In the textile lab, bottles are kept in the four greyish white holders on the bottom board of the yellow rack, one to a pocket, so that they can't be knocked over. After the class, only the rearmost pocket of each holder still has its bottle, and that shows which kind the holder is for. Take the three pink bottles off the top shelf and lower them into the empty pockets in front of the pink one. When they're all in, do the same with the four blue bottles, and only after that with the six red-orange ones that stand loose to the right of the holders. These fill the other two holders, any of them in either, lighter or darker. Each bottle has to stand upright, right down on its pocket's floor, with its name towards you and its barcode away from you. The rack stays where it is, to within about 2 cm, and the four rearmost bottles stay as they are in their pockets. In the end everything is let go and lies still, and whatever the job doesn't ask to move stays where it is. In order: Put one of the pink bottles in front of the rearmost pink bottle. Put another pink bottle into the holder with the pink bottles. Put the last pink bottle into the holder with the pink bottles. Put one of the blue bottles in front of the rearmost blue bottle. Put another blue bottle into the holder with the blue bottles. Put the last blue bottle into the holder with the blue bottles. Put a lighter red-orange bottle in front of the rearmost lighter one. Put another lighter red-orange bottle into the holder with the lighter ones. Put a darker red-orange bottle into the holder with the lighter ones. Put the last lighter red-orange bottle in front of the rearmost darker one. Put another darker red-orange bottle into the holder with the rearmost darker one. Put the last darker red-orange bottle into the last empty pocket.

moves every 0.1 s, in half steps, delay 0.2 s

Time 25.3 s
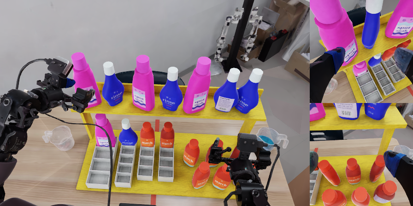C549 R561656346511530595599500489090e575647248 L447621372540549577588503452068e407627292

Re473532500 L485478511499492499500e515508525
L488484511500492500500e515510525
L490488512500494497500
L487492509497494497500
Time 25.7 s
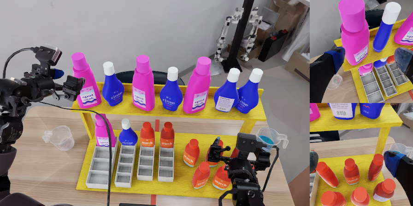C549 R561657346515530594599500484090e573651249 L442614374533549581592503461068e409626296

Re480520499 L487488509499492499500
Re476524498 L488490508500494500500
L491492508499494499500
L490494507497494500500
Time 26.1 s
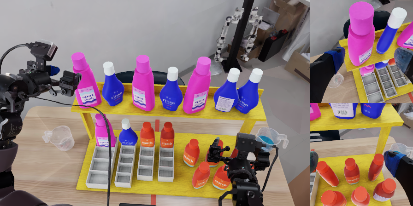C549 R561657346515530594599500485090e571652249 L439612375530550581593502464068e410626298

L491492508
Re483516499 L495494507
Re484514501 L498498504
L500502503
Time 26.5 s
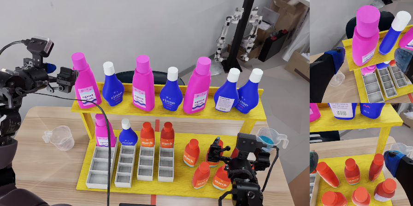C549 R561657346515530594599501484090e570654248 L437610376528550582595501467068e410624300

L500504503
L500504503
L501504504
L500504503
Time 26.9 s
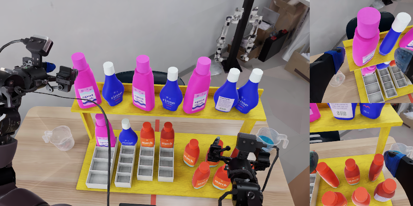C549 R561657347515530594599501484090e568655248 L437609377528550582595501467068e411624300

hold
hold
hold
L509506524
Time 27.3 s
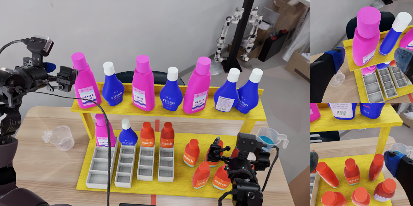C549 R561657347515530594599501484090e568655248 L437610377528550582595501467068e411624300

L517512545
L524512543
L521508535
L514504530
L512506527
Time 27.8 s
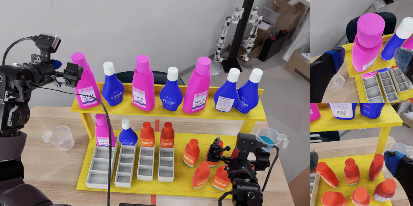C549 R561657347515530594599501484090e568655248 L439612384527551582595501468068e414625305

L512502522501498499500
L509502519
L509502516
L506502516
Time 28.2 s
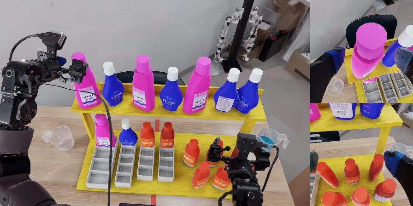C549 R561657347515530594599501484090e568655248 L441614389527551582595501468068e416624308

L508502514
L508502514
L505500509
L504498504
